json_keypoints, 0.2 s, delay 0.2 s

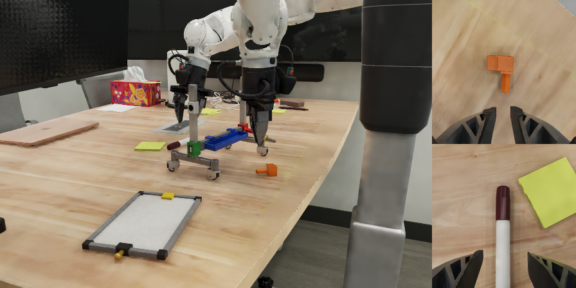R 526 -31 75, 7 33 -94, 99 -13 2, 37. L 251 148 91, -3 -3 -100, -56 83 -1, 12. Camera 28 880 294, 39 -88 -27, -91 -40 0
{"right": {"points": [518.2, -70.8, 187.8, 498.0, -26.8, 74.3, 554.7, -34.5, 75.7]}, "left": {"points": [254.3, 151.6, 211.1, 242.0, 161.0, 91.0, 260.2, 134.2, 91.4]}}

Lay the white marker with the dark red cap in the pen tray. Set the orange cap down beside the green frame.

{"right": {"points": [518.3, -71.4, 186.8, 497.8, -27.4, 73.4, 554.6, -35.2, 74.6]}, "left": {"points": [248.8, 149.8, 197.4, 236.4, 161.0, 77.5, 254.3, 133.3, 77.6]}}
